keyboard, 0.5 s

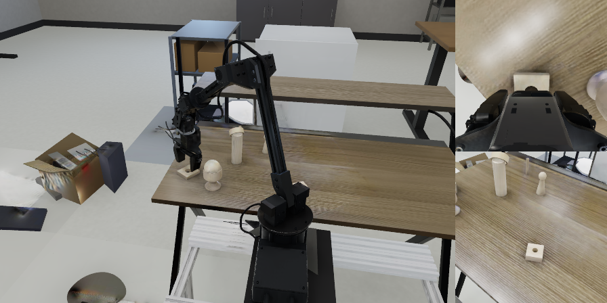R -106 512 796, -2 100 3, 71 3 -70, 50. Camera 548, 0 52 86, 100 0 0

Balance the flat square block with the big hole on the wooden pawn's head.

> f9
